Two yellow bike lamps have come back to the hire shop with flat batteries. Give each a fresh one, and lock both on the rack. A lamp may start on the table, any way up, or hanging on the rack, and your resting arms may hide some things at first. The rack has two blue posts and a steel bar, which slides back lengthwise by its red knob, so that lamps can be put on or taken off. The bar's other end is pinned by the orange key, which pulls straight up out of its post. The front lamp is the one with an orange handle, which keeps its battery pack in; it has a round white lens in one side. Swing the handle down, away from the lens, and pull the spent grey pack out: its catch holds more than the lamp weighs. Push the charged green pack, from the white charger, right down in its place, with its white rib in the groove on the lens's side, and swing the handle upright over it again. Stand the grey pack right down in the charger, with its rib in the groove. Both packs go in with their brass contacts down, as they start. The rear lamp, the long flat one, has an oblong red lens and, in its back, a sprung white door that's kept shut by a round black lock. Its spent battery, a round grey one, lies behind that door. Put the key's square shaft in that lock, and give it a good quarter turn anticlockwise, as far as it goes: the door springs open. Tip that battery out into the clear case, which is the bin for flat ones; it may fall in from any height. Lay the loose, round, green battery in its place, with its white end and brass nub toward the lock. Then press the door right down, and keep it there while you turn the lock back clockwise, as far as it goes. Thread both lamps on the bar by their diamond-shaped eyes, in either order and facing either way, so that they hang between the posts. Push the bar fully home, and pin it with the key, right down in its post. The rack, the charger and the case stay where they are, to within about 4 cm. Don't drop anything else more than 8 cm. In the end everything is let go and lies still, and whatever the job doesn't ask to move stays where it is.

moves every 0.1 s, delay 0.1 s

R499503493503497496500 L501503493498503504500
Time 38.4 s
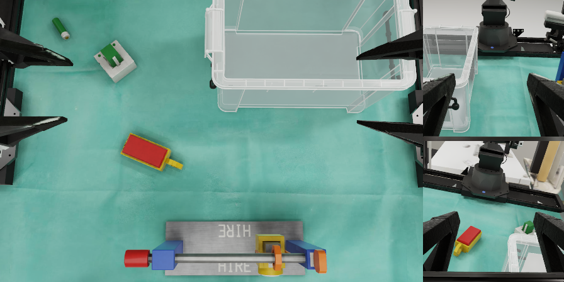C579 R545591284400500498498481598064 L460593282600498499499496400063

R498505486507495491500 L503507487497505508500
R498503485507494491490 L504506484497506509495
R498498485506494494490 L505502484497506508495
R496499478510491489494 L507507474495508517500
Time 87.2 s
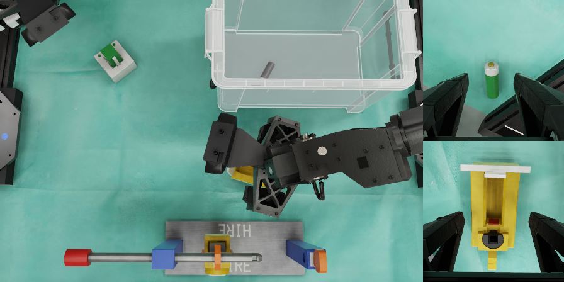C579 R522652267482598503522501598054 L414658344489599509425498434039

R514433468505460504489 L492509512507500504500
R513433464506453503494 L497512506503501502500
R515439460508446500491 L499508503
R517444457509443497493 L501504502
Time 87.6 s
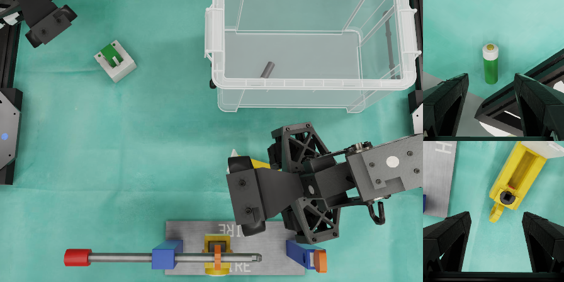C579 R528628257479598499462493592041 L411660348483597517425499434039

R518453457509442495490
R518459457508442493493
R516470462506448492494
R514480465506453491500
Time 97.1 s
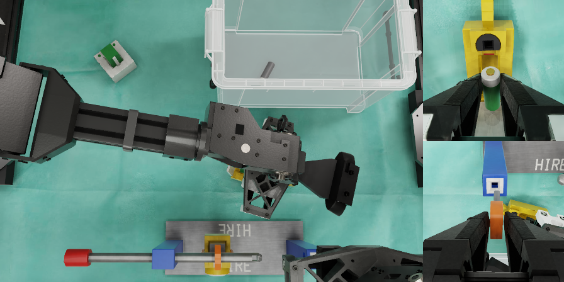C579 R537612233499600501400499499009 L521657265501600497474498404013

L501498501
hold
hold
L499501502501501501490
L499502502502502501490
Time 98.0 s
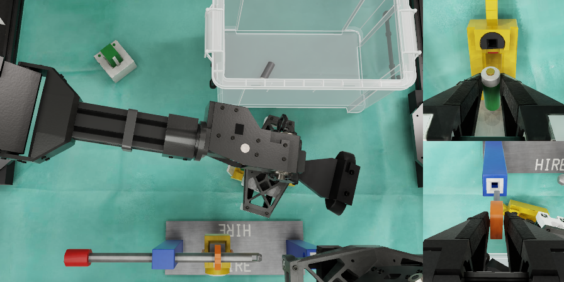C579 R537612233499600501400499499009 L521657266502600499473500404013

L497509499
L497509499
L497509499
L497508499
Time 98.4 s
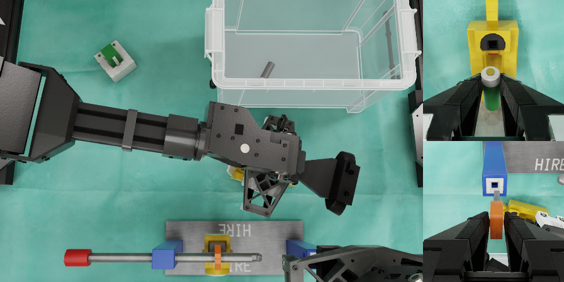C579 R537612233499600501400499499009 L521657266502600499473500404013

L498510499
L498512499
L496510501
L494507500
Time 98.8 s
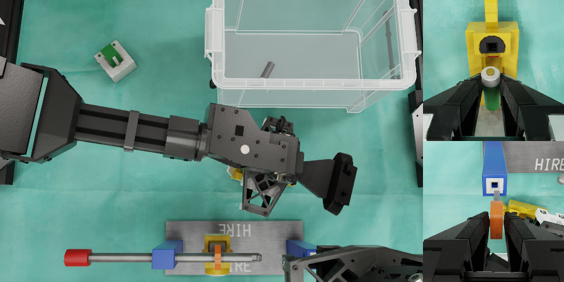C579 R537612233499600501400499499009 L521660266501600499473500404013

L495504500
L498499500
L500496500
L501494500
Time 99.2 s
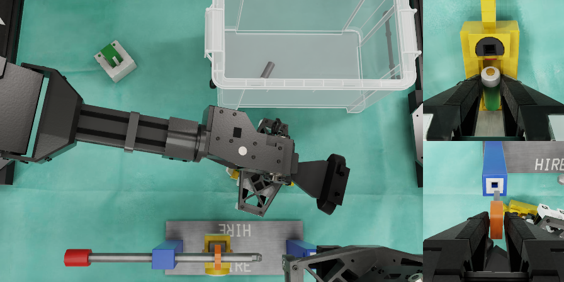C579 R537612233499600501400499499009 L519662267500600499472499404013

L500495500
L501494500
L501494499499500499514
L501495500499500500513
L500497500500500500510
L502497500
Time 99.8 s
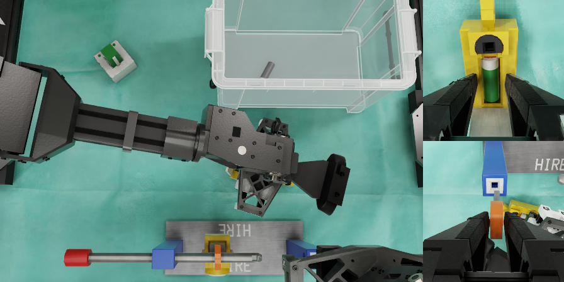C579 R537612233499600501400499499009 L519662266500600499472499404024

L502498500
L502499501
L501499500
L502498500
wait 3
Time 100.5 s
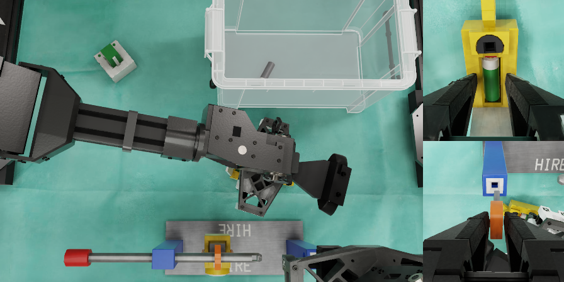C579 R537612233499600501400499499009 L519661266500600499472499404024

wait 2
L500491501
L500482500
L498469500498499494500
L497460502497498488500
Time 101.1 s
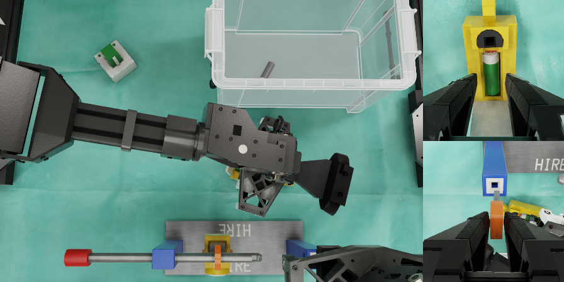C579 R537612233499600501400499499009 L519658266500600499472499404024

L492457503495496478492
L488462503493495472492
R498496503499495502492 L485466506491494464490
R497492507498490503492 L483470509491492459495
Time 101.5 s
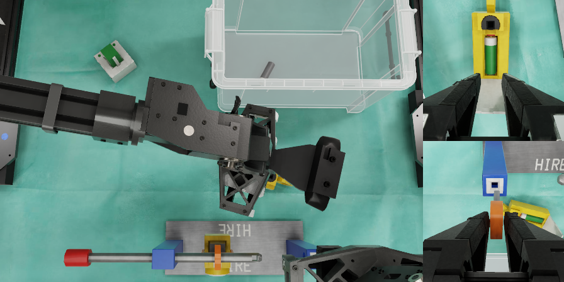C579 R537612233499600501400499498009 L518642266529595493475501403017

R495496515499479505492 L481476509491491457494
R494502523500471505492 L480481509491491457500
R493519533502459503492 L479492509492491459495
R491530539504451502492 L478500510492491461500
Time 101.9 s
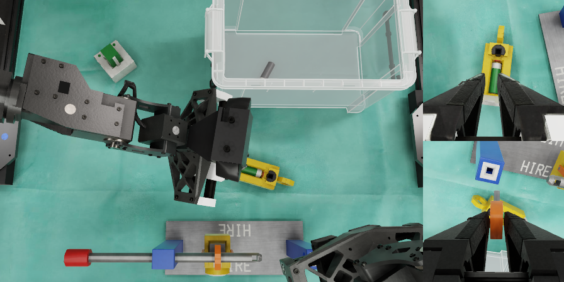C579 R535611238493600498406493468009 L513630268575566489485500401009

R490543545505448499492 L479517509494492467493
R490549547506449498492 L479529507496493473495
R491553548505456495492 L481550504499495484500
R492554547505462493492 L483564502501496493500
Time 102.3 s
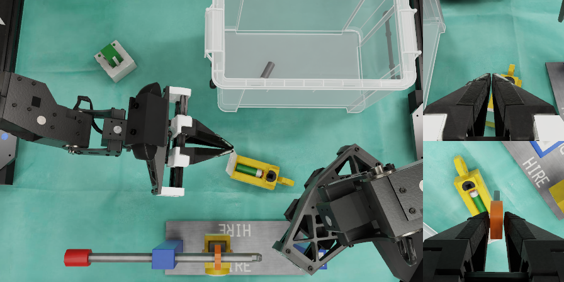C579 R530625254493600499452495413009 L507632272597525495496497400000

R495550538504476493492 L492563499502498501500
R498545528502487494492 L500555497502499505500
R501537516501495496492 L509537495502500505500
R504532508501498496492 L515523493501500504500
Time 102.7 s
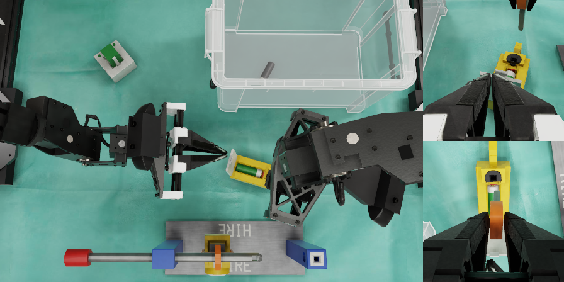C579 R527638264497600500472499404009 L508646271597525498498498400000

R505521503501499497492 L516518493501500503500
R505514502501499497492 L516519492501501503500
R506510502501499497492 L515524493502501504500
R506509503501500497492 L514527493502501504500
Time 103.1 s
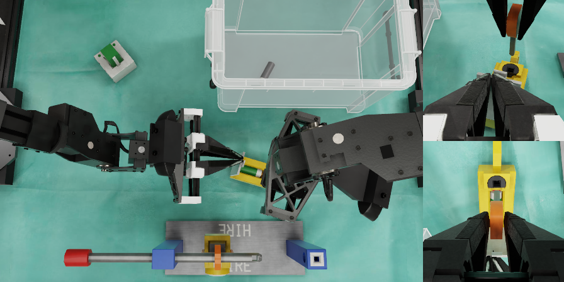C579 R527641265497600500472499404009 L514647270597524498499497400000

R506508502501499497492 L510531494502501503500
R507509502501499497492 L508533494501501503500
R505506501 L503533496501500503500
R503504501 L500532497501500503500
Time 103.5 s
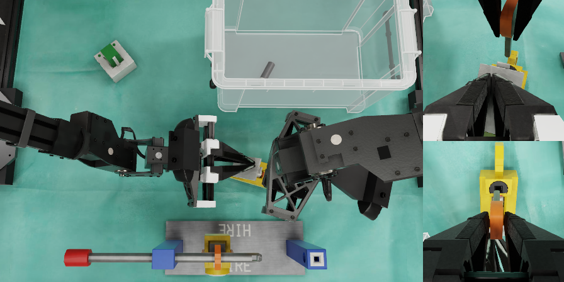C579 R528643265499600501473500404009 L520653268597525498498498400000

L497526497501501503500
L496519498
L495517499
L495514499
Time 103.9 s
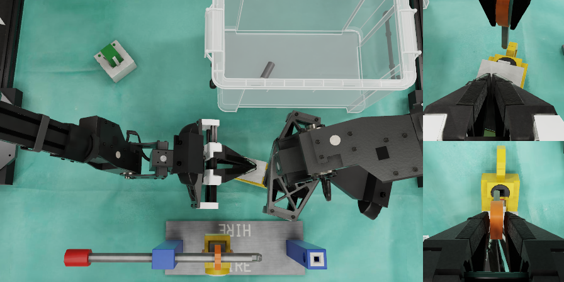C579 R528644265499600501473501404009 L520656268597525497498498400000

L495514500
L496511499
L497508500
L497505499
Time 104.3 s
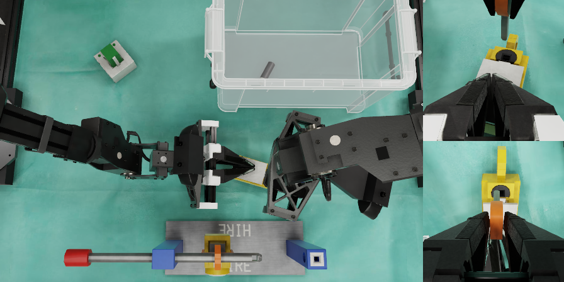C579 R528644265499600501473501404009 L520658268596527497498498400000

L497504499
L498503499
L498502500
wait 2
R496500499
R493500499501500502492
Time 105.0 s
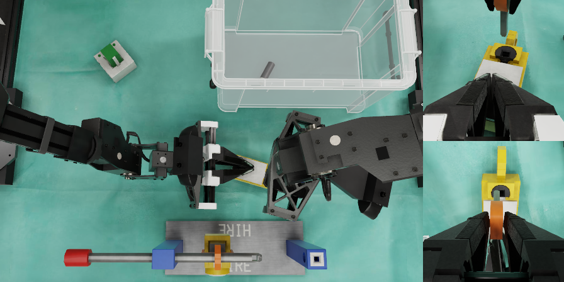C579 R528644265500600501473501404009 L519659268596527497498498400000

R493505499
R493508499
R496506499
R498502499
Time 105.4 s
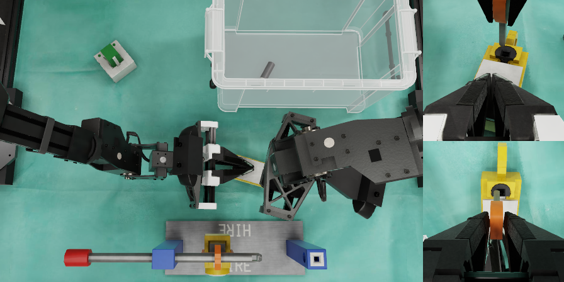C579 R527646265498600502474501404009 L519659268596527497498498400000

hold
hold
hold
hold
R500503499
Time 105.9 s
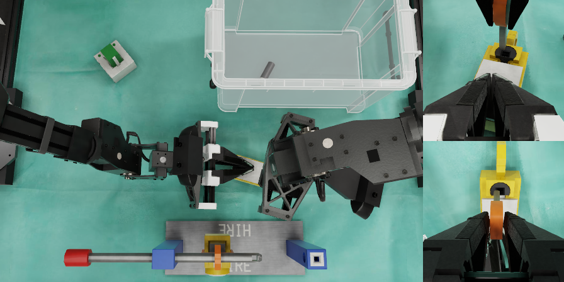C579 R526646265498600502473501404009 L519659268596527497498498400000

R500505499
R499507499
R499508499
R499510499
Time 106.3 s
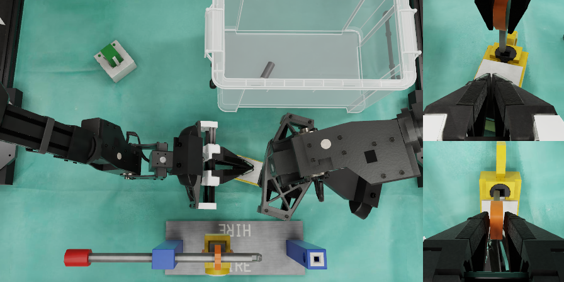C579 R526648265497600502473501404009 L519659268596527497498498400000

R498510500
R499506501
R500502501
R500502501
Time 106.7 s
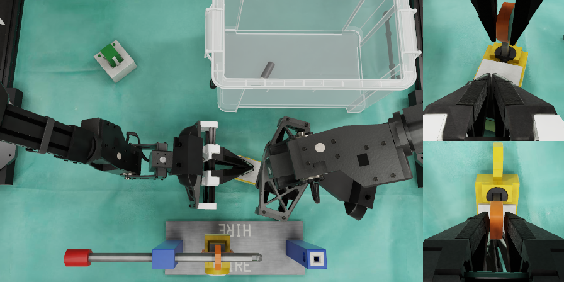C579 R526650265497600502473501404009 L519659268596527497498498400000

R500502501
R500502501
R500502501
R501502501
R500502501
R500502501
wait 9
R501501500500505500492
R501501500500510500492
R500502500500521500492
R500502500500529500492
R500502500499536500492
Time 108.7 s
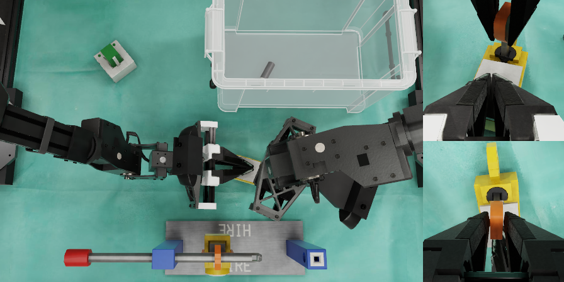C579 R526650265498600502455501410009 L519659268596527497498498400000

R500501500499539500492
R500501500499541500492
R500501499499542500492
R500502499499542500492
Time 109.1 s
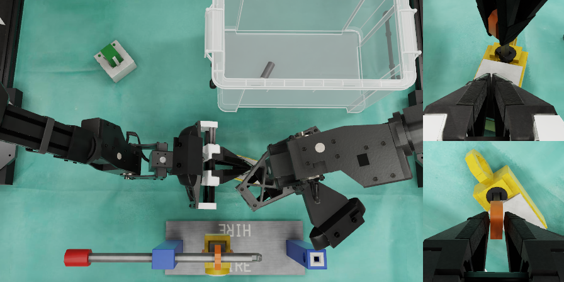C579 R526650266499600503414500449009 L519659268596527497498498400000

R499501498499542500492
R499502498499541500492
R498501498499541500492
R498501498499540500492
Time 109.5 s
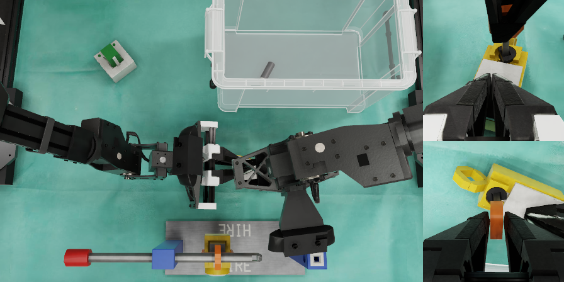C579 R526650266500600503400500494009 L519659268596527497498498400000

R497501498499540501492
R496501498499534501492
R496501498499528501492
R496501498499520501492
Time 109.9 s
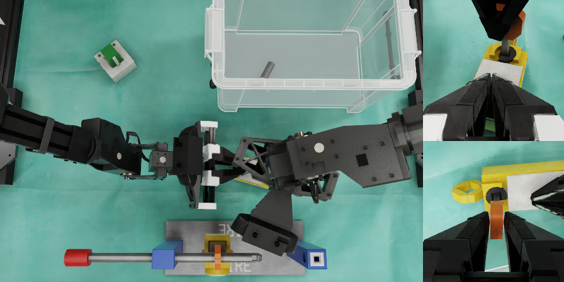C579 R527650266501600502410500544009 L519659268596527497498498400000

R496501498499515501492
R496501498499509501492
R496501498499504501492
R496501498
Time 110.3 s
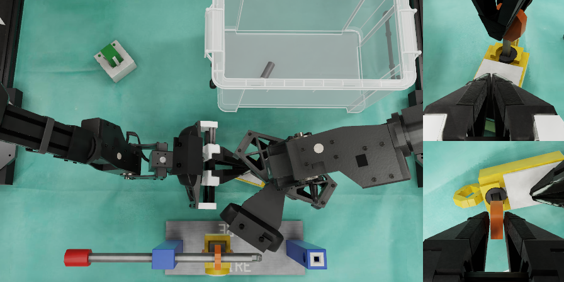C579 R527650266501600502416500554009 L519659268596527497498498400000

R497501498
R497501498
R497500499
R496501498
R496501499
R497501498
R497500498
R497500499
R497502499
R497502499
R497501499500498500492
R497501499500494500492
R497501499500491501492
R496501499499491501492
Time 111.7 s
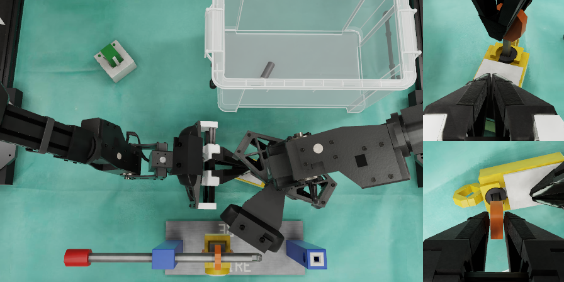C579 R527650266501600502414500551009 L519659268596527497498498400000

R497501499499494501492
R497501499499497501492
R497491499
R496480499499499502492
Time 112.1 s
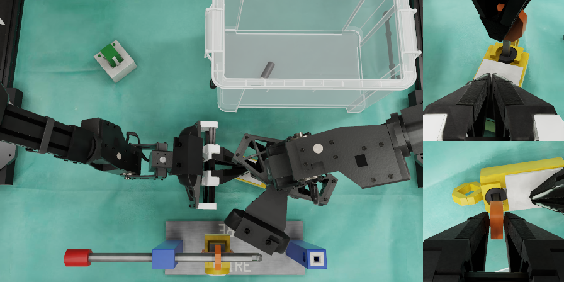C579 R527650266501600502411500545009 L519659268596527497498498400000

R502470497499497502492 L494493500
R510463496499494503492 L488486500
R525455489499478504492 L477468500498500501514
R539453481499463504492 L470452498496502502509
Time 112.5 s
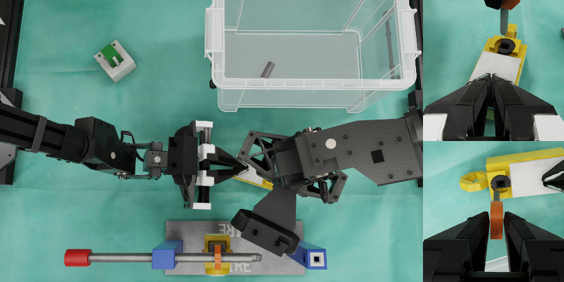C579 R530643266501600502408500540009 L515659268595530497497498400001

R542451474500448504492 L466435492492504504515
R538450470500441504492 L464429485489506507508
R528452469500437503492 L465434475490507514518
R522456469501437503492 L467441468492508519514
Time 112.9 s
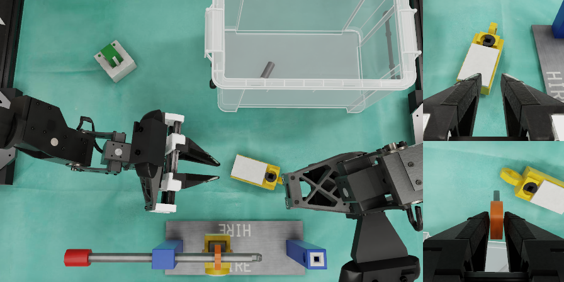C579 R544626256497600502406498467009 L500640263589543487492486401021

R510458467501437502492 L477455467495507519508
R503459464501437502492 L490461471498504516500
R494466463501442501492 L496467472501502517514
R488474464501448499492 L498465470505503518514
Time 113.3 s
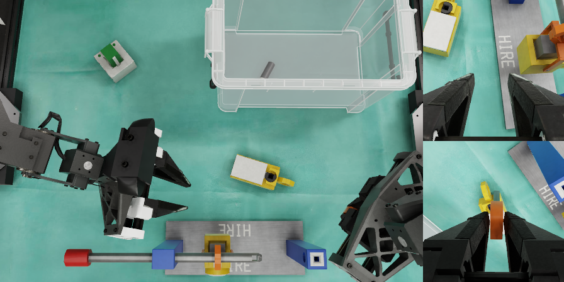C579 R547615247496600501448499414009 L491632253574563479490478403032

R478486465501458498492 L505469462510502522518
R472494466502466497492 L512474455513499526511
R477503476501480498492 L524487457514496522506
R485508485500490499492 L533495462513494517500
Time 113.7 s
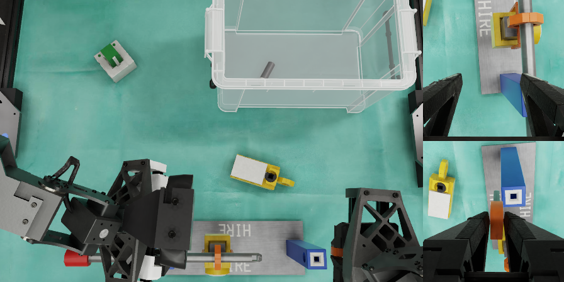C579 R540613236499600503495503400009 L490628240549586488495489401051

R493503492499496501492 L532501476508495507500
R496498495499497501492 L527502487503497501500
R498494496499498502492 L519496494500499497500
R498493496 L514490497498499496500
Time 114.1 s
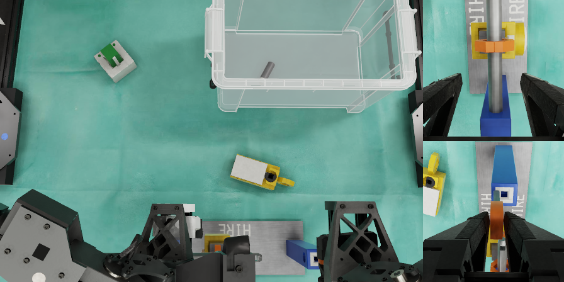C579 R538616234500600504500504400009 L497632232536593500500500400051

R499493496 L511487498498499495500
R499493495 L511486499497499495500
R499494496 L511486498497500495500
R499495498 L510486497497500495500
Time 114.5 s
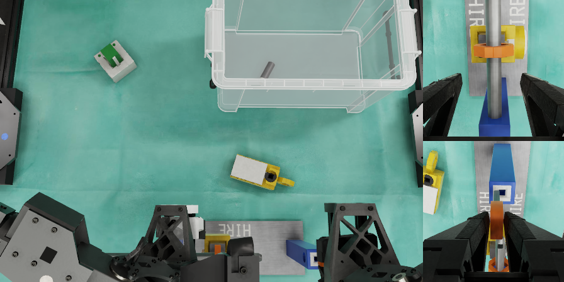C579 R538616233500600503501503400009 L498632232536593500500500400051

R500497500 L508488499498499496500
R500498500 L506491500
L504493501
R500498500 L502496502
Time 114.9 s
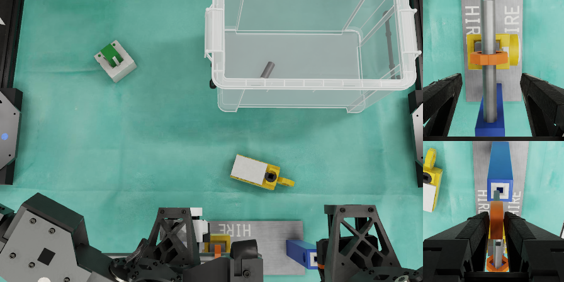C579 R537615233499600503501503400009 L499630231539592499500498400051

R500498500 L501497501
L500497501
L500497501
hold
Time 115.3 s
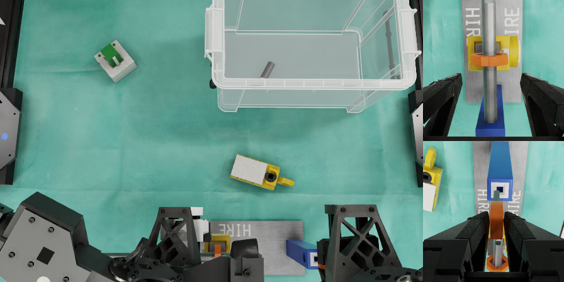C579 R537615233499600503502503400009 L500630231540592499501498400051

hold
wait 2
R499499499499501501492 L504510501500500501500
R498498498498501501492 L508517502
R499502498 L510524503501500502500
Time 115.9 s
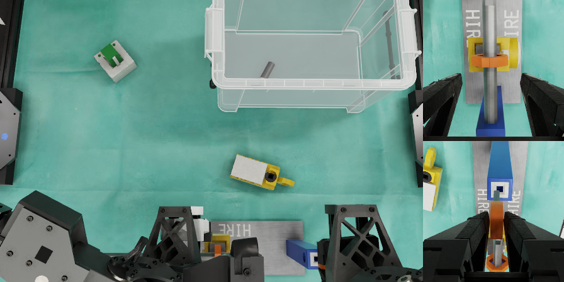C579 R537614232498600502502502400009 L500630231541591498501497400051

R499507500 L510528502501500503500
R500507501 L506521500501500503500
R501506502 L504513499
R502505502 L501509499
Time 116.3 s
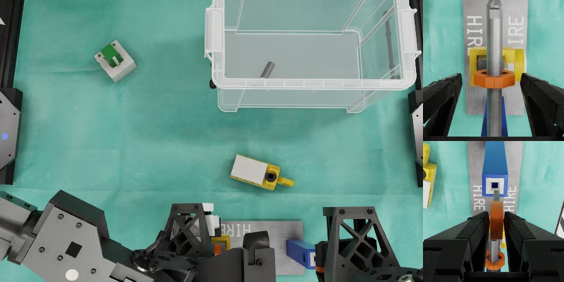C579 R537615232497600500502500400009 L503635232540592499502498400051

R502505503 L500508499
R502505502 L500507499
R502505502 L500508499
R502507502 L500505499501501501471
